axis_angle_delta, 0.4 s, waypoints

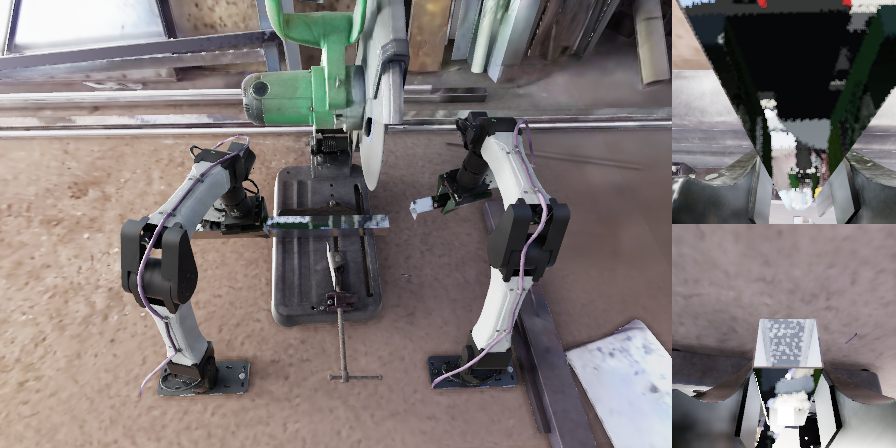R 386 -281 132, -1 0 -100, -97 -24 1, 39. L 338 182 104, -4 -8 -100, 100 5 -5, 39. Camera -121 23 910, 50 -2 -86, -3 -100 1

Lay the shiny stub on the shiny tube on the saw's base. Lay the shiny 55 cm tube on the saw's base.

right position: -1.6 1.1 2.7; rotation: 0.04 0.00 -1.00 11.4; gripper: 0.0
left position: 0.3 -1.3 1.5; rotation: -0.84 -0.55 0.00 4.8; gripper: 0.0
